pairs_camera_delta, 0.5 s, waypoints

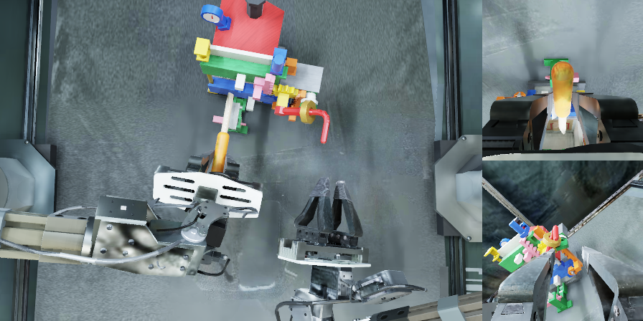R 132 38 503, 15 -98 13, 79 20 58, 28. L -36 -3 576, 7 -42 90, -99 -17 0, 19. Camera 719, -1 -8 -100

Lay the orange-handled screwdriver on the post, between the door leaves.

R: position x=+0 y=+0 z=+1 rotation rx=-0.1 ry=-0.2 rz=+0.0 grip=+1 | L: position x=+12 y=-28 z=-6 rotation rx=+0.1 ry=+1.4 rz=+1.3 grip=-19
